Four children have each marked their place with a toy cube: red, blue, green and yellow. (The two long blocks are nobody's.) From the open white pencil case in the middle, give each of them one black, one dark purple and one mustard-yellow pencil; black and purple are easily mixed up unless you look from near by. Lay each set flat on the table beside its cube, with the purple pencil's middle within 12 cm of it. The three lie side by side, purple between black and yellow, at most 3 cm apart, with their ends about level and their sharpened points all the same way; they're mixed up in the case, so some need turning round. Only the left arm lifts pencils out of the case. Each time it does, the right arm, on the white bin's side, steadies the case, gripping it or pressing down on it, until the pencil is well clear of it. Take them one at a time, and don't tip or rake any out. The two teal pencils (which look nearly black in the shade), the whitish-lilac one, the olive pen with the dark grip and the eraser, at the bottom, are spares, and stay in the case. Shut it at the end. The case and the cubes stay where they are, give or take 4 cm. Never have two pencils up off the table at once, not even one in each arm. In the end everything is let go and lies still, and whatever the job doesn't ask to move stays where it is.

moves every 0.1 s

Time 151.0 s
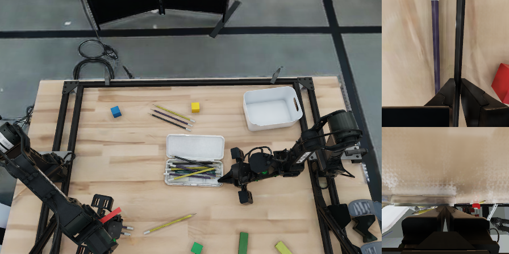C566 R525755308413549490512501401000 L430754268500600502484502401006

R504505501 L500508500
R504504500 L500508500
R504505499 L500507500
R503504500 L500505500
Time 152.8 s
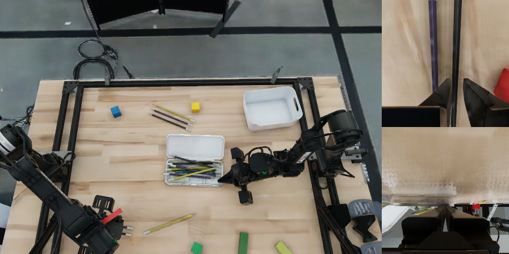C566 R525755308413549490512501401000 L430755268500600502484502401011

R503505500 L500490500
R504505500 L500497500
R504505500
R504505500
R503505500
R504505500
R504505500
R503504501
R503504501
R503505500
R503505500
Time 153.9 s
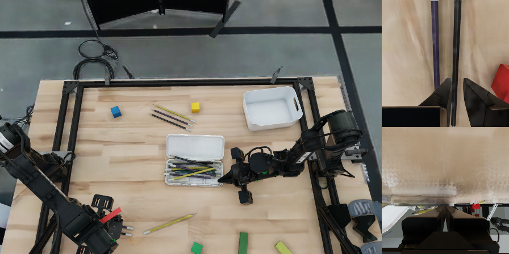C566 R525755308413549490512501401000 L430753268500600502484502401011

R503504501
R503504501
R504504500 L503499500
R504505500 L511497499500498500500
R503504501 L522495499500496500500
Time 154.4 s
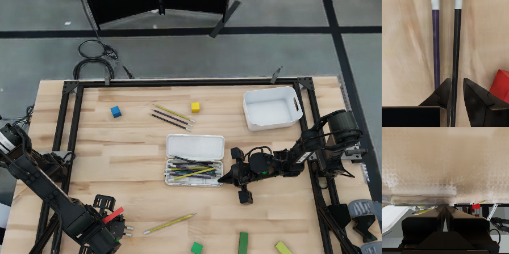C566 R525755308413549490512501401000 L433753267500600501486501401011

R503505500 L534493499500495500500
R503505500 L545492501500494499500
R504505500 L553492506500492499500
R504505501 L560491513500491499500
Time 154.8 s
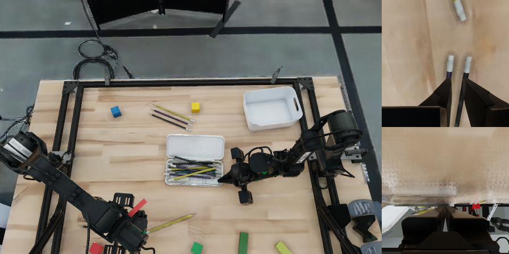C566 R525755308413549490512501401000 L449750268500600501494501400011

R503505500 L564492520500491500500
R503504500 L566494528500491500500
R504505501 L565496536500490500500
R503505500 L561498543500490500500
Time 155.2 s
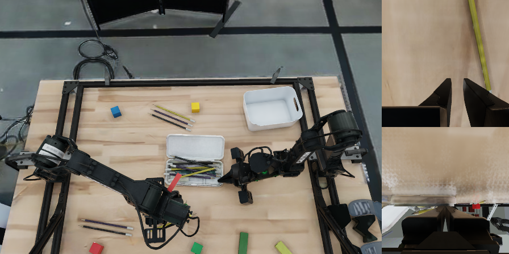C566 R525755308413549490512501401000 L474747280500600501507501400011

R503504500 L556499549500491499500
R503505501 L549500552500492499500
R503504500 L540502551501492500500
R503504500 L533503549501493500500
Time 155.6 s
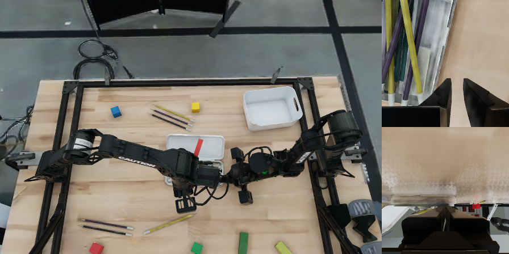C566 R525755308413549490512501401000 L495748303500600501521501402011

R504504500 L524503542500494500500
R504505500 L516502531500496500500
R504505500 L509501519
R503504500 L503501507
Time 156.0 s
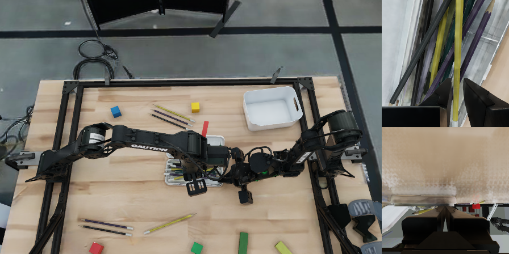C566 R525755308413549490512501401000 L501749314500600501525501403011

R503505500
R503504500
R503504501
R503504500
R503504500
R503505500
R503505500
R503504501
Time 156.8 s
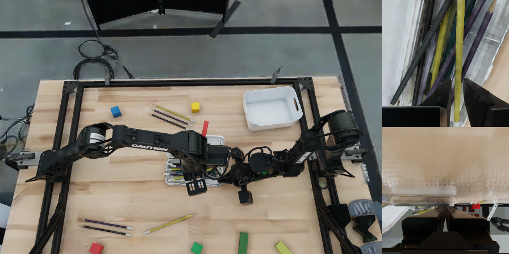C566 R525755308413549490512501401000 L501749314500600501525501403011

R504505500
R504505500
R504505500
R503504500
R503504500
R504505500
R504505500
R503504500
R503504500
R503504500 L502501499500500499500
R504505500 L505502498
R503504500 L504507499
R504505500 L502511500
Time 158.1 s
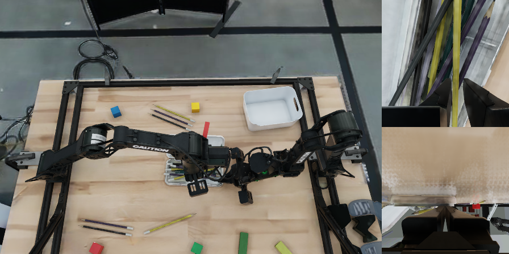C566 R525755308413549490512501401000 L502750314501600501525501403011

R502504501 L500509500
R503504500 L499505500
R503504500 L499503500
R503505500 L499503500
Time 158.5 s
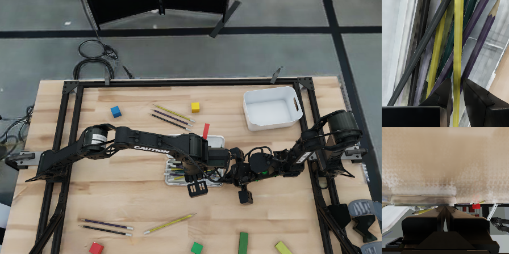C566 R525755308413549490512501401000 L502753314501600501525501403011

R503505501 L500501500500500499489
R503504500 L500500500500500499489
R504505500 L500500500500500500495
R504505500 L500500500500500500495
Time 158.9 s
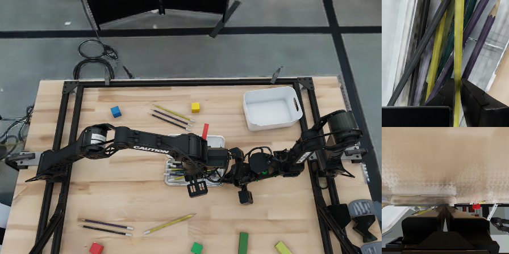C566 R525755308413549490512501401000 L502753314502600501525501403006

R503505500 L500500500500500500495
R504505500 L500494500
R504505500 L500488500
R503504501 L500486500
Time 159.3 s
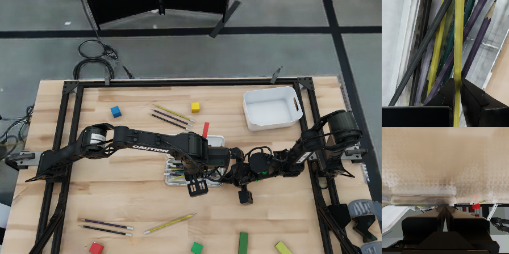C566 R525755308413549490512501401000 L502750314502600501525501403006

R503505500 L500487505
R504505500 L501488508501500499495
R504505500 L500489510501499498495
R503505500 L500489510
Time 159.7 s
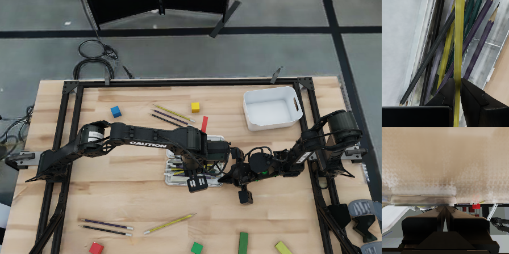C566 R525755308413549490512501401000 L502745317503600502526501403006

R503504500 L500489510
R504505500 L500488510500501499495
R504505500 L499493508
R504505500 L500493507500500499495
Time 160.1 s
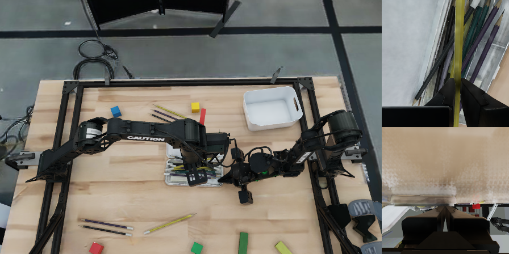C566 R525755308413549490512501401000 L502742320504600502525501403006

R503504501 L501491509500499498495
R503504500 L500489510
R503505500 L500488511501500498495
R503505500 L500488510
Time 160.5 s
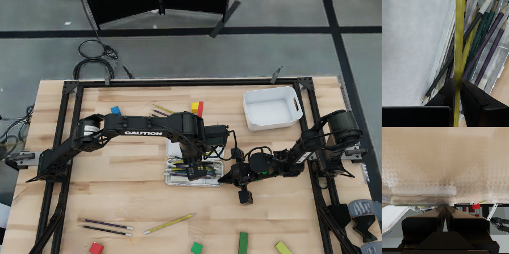C566 R525755308413549490512501401000 L502738324506600503526501403005

R504505501 L500489509
R504505500 L500492507
R504505501 L500493507500500499495
R503504500 L500491509
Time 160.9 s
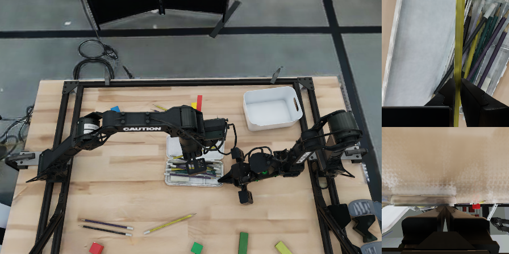C566 R525755308413549490512501401000 L502735327507600503525501403005

R503504500 L500489510501500498495
R503504500 L500488510
R504505500 L500488510500500498495
R503505501 L500488510
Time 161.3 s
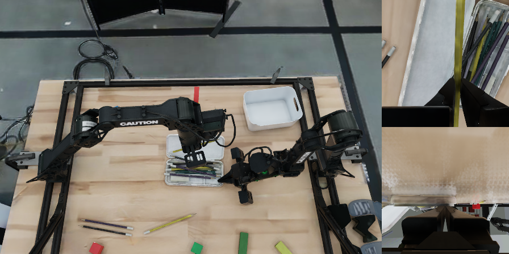C566 R525755308413549490512501401000 L502729331510599504526501403005

R503505500 L500493507
R503504499 L500496502
R504505500
R504505500
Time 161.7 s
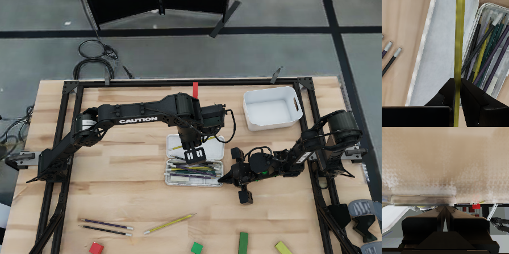C566 R525755308413549490512501401000 L501728333510599504526501403005

R503505500
R503504500
R503504500
R503505500
R503505500
R504505500
R504504500
R503504501
R503505501
R503505500
R503505500 L499501502
R504504500 L495501508501501500495
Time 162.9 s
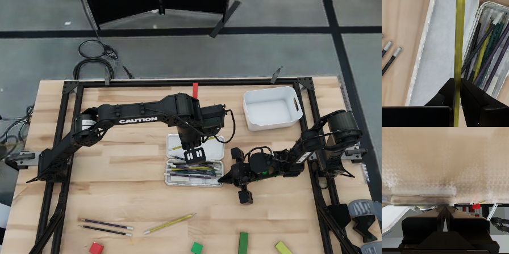C566 R525755308413549490512501401000 L501728333510599504525501403005

R504505501 L491503515
R503505500 L485504523501502501495
R503504500 L478506528501503502495
R503504500 L472508531500504502495
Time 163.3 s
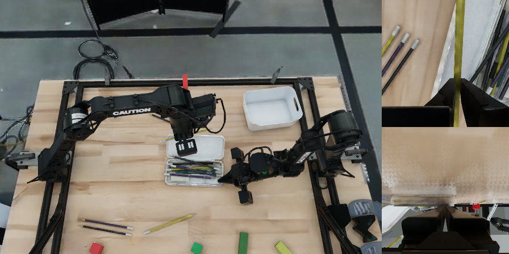C566 R525755308413549490512501401000 L494730342508600504522503403005

R503505500 L466510533500504502495
R504505500 L461511534501505502495
R503504500 L455514533501505503495
R503504501 L450516530500505503495
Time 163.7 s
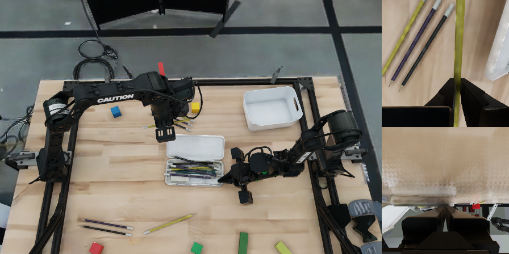C566 R525755308413549490512501401000 L476735355505600504516503401005

R503504500 L446517526500505503495
R504504500 L444518521500505503495
R504505500 L443519516499504503495
R503505500 L444520509499504502495
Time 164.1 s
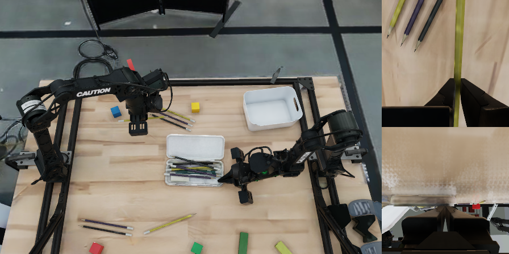C566 R525755308413549490512501401000 L453742362501600503510503401005

R503505501 L447520505499505501495
R503504501 L451519500499505501495
R503504500 L456517497499504502495
R503505500 L462515495499503502495
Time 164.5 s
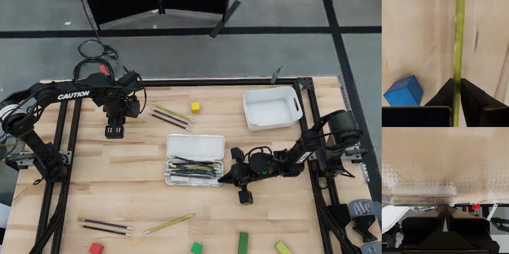C566 R525755308413549490512501401000 L436749361499600501504501400005

R504505500 L469512494
R504504500 L478509495499502500495
R503505501 L487506497
R503505500 L495502499
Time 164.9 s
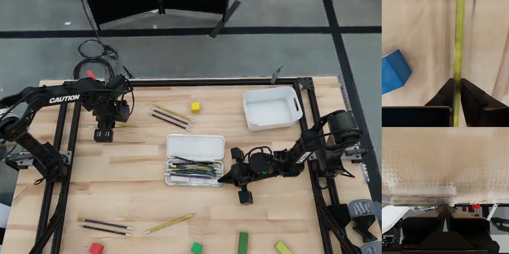C566 R525755308413549490512501401000 L426753359498600500502500400005

R504505500
R504505500
R503504500
R504505501
R503504501
R503504500
R504505500
R503504500
R503505501
R503504500
R504504500
R504504500
R503505500
R503504500
R503504500 L500504500
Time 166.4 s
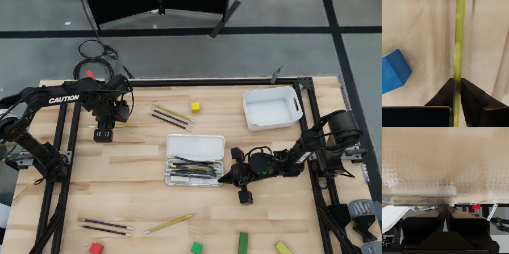C566 R525755308413549490512501401000 L426753359499600500502500400005

R503505500 L501507500
R503505501 L499509499
R504504500 L499508500
R503504501 L500507500
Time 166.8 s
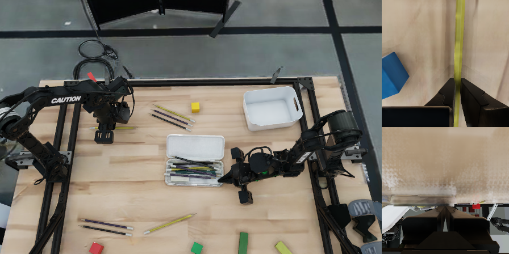C566 R525755308413549490512501401000 L426755359499600500502500400005

R503505500 L500506499
R503504500 L500504499
R504505500 L500503499
R504505501 L500503499
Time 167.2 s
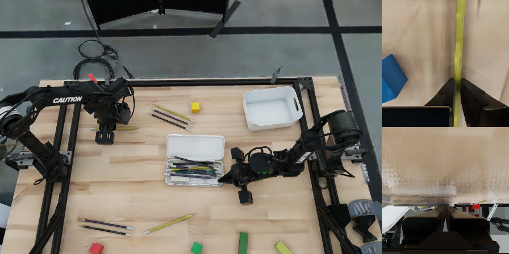C566 R525755308413549490512501401000 L426757359499600500502500400005

R503504501 L499503500
R503504500 L499502500500500500514
R503504500 L499501499499500500506
R503505501
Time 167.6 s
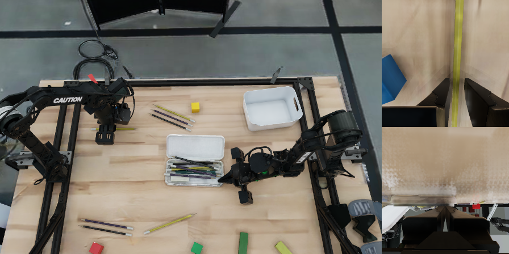C566 R525755308413549490512501401000 L426757359499600500502500400014

R503504500
R504505500
R504505501
R503504501
R503505500 L500494500
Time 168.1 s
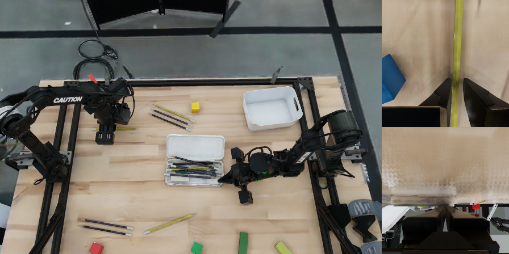C566 R525755308413549490512501401000 L426757359499600500502500400011

R503505500 L500488500
R504505500 L500487500
R504505500 L500493500
R503505500
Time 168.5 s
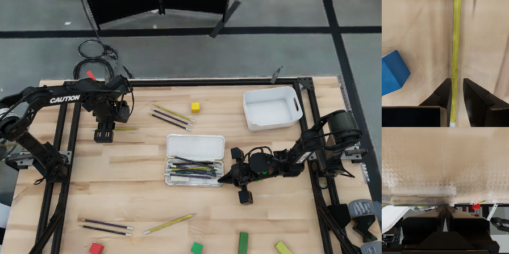C566 R525755308413549490512501401000 L426753359499600499502499400011

R503504501
R503504500
R504505501
R504505500
R503505501
R503504500
R503504500
R503504501
R504505500
R503505500
R503504500
R503504501 L502500501
R504505500 L508496503
R504505500 L517491507501500499500
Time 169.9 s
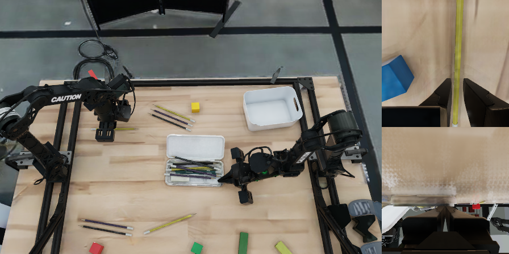C566 R525755308413549490512501401000 L429752360499600500501500400011

R503504500 L525486510501501497500
R503505501 L532484511501501497500
R503504500 L539480513501501496500
R504504499 L545477511501500496500
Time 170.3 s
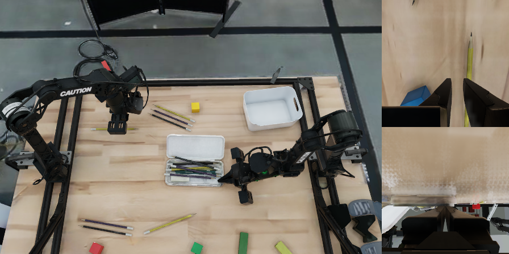C566 R525755308413549490512501401000 L440747364503600501500501400011

R503505500 L548475510501500495500
R503504501 L551474507500501495500
R503504500 L553474504500501494500
R504504500 L552474500500501494500
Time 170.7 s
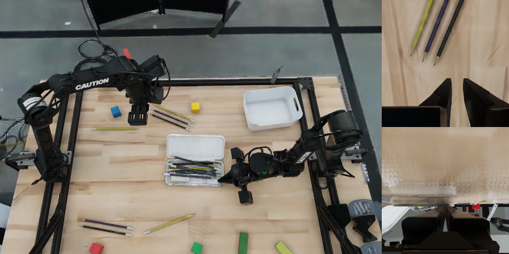C566 R525755308413549490512501401000 L463736368511599502499502400011

R503505500 L551475496499501494500
R503505500 L549475492499502495500
R503504500 L546477489499502495500
R504505501 L542479487499501495500
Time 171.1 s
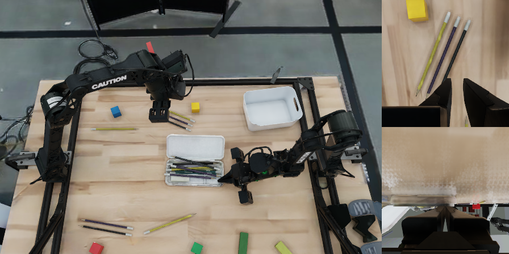C566 R525755308413549490512501401000 L482726366519598501496502400011

R504504500 L537481486498501495500
R503504501 L531484486499501496500
R503504500 L525487486499501497500
R503504500 L521489488499501497500
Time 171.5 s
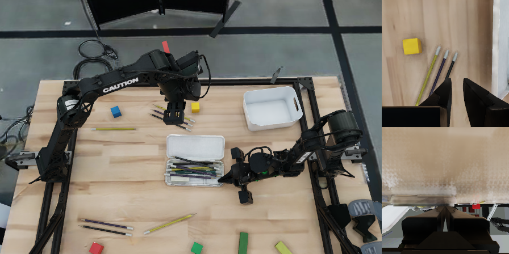C566 R525755308413549490512501401000 L494720361524597500495501400011

R503505501 L514492491
R503505500 L508496495
R504505499 L503499498
R504504500
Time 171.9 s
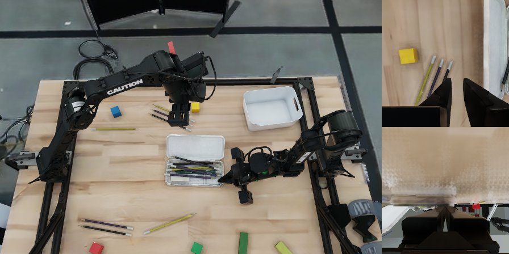C566 R525755308413549490512501401000 L498719359525597499495500400011

R503504500
R503505500
R503504501
R504505500
R504505500
R503505500
R503505500
R504505500
R503504501
R503505500
R503504500
R504504500
R504505501
R503505500
R503505501
R504504500
R503504501
R503504500
R503505500
R504505500
R503504501
R503505500
R503504499
R504504500
R503505500 L504507492499501501500
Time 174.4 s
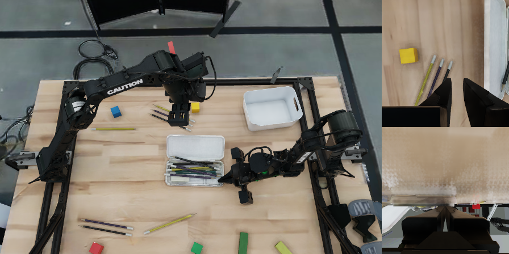C566 R525755308413549490512501401000 L498719359525597499495500400011

R503504500 L513524469499504506500
R503504500 L522547439500507512500
R503505500 L523562416502510516500
R503505500 L514565412504511516500
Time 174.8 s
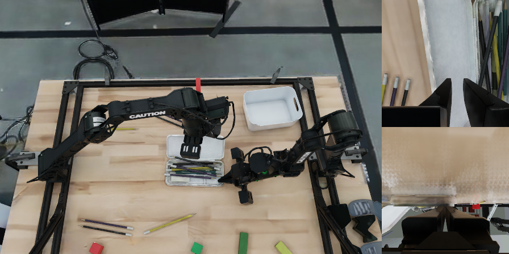C566 R525755308413549490512501401000 L506738334508600498484499401011

R504505500 L505556423505510513500
R503505500 L499537449504506509500
R503504500 L500514479502502503500
R503504501 L500502497
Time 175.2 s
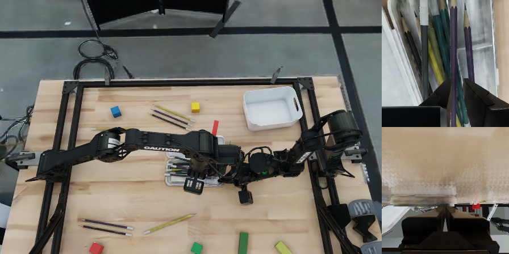C566 R525755308413549490512501401000 L507751316497600502477501403011

R503505500
R503504500
R503504500
R504505501
R503504500
R504505500
R503505500
R503505501
R503504500
R504505500
R503505501
R503505500
R503504500
R504505500
R504505501
R503504500
R504505500
R504505500
R503505501 L503501499499500501500
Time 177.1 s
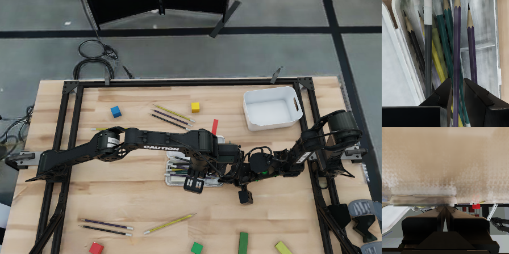C566 R525755308413549490512501401000 L507751317498600502477501403011

R502504500 L504502499
R503504500 L502506499
R504505500 L501510499
R504504500 L501508500
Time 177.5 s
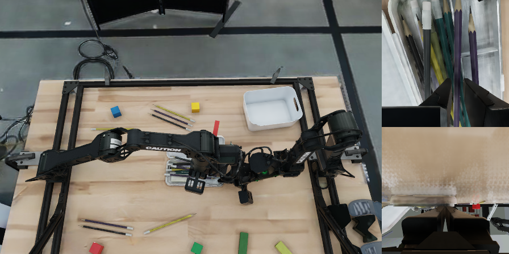C566 R525755308413549490512501401000 L508753317497600502477501403011

R503505500 L501504500
R503504501 L500503499
R503504500 L500503500
R503505501 L500502500500500501489
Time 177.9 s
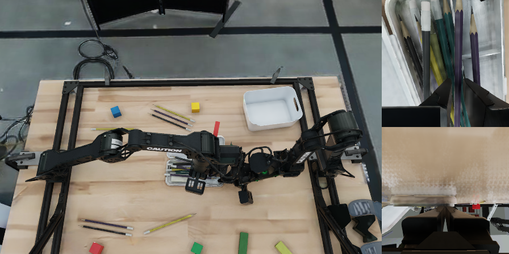C566 R525755308413549490512501401000 L508754317497600502477501403008

R504505500 L500501499500500500489
R504505500 L500501500500500500495
R503505501 L499501500500500501495
R503505500 L499500500500500501495
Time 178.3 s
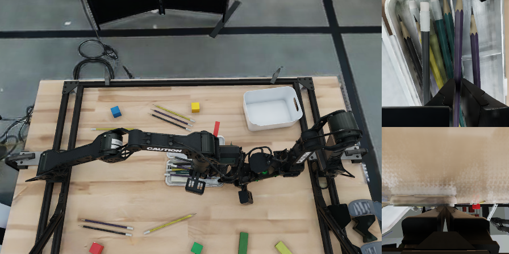C566 R525755308413549490512501401000 L508754317497600502477501403005

R504505500 L500494500
R504505500 L499489500
R503505500 L499486500500500499495
R503504500 L500492500
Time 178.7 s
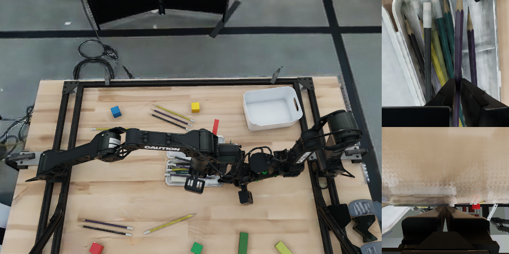C566 R525755308413549490512501401000 L507751317498600502477501403005

R504505500 L500497499
R504505501
R503505500
R503504500
R503504500
R504505501
R503505500
R503504500
R503504500
R504504500
R504505500
R503505500
R503504501
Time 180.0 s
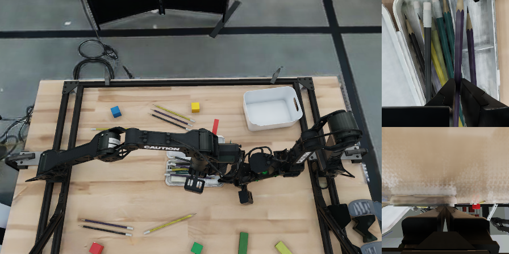C566 R525755308413549490512501401000 L507750317498600502477501403005

R503504500
R503505501
R503504500
R503504500
R503504500 L498496496499500499495
R503504500 L497491494
R504504501 L495489491499500498495
